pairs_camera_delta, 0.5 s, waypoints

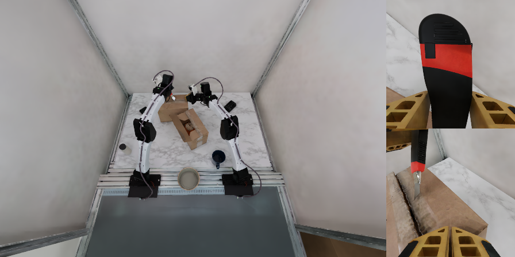R -53 -238 1061, -86 -11 49, 45 -62 64, 1. L -207 -302 1021, -25 -41 88, 77 -64 -8, 37. Camera 984, 1 -49 -87

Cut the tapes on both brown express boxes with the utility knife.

R: position x=+2 y=+9 z=+13 rotation rx=-2.6 ry=+1.5 rz=-0.2 grip=-1 | L: position x=+1 y=-1 z=-11 rotation rx=+1.0 ry=+0.1 rz=-0.8 grip=-37
